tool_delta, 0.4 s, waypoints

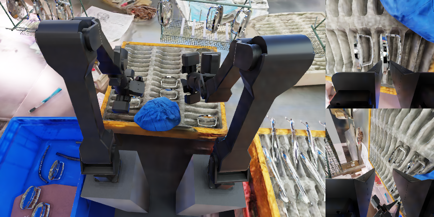R 81 522 497, -38 52 76, 12 84 -52, 32. L -151 614 451, 1 98 20, -7 20 -98, 11. Camera 737, 0 84 54, 100 -1 0

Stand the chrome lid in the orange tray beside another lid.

R500500500 L501500505501500500493
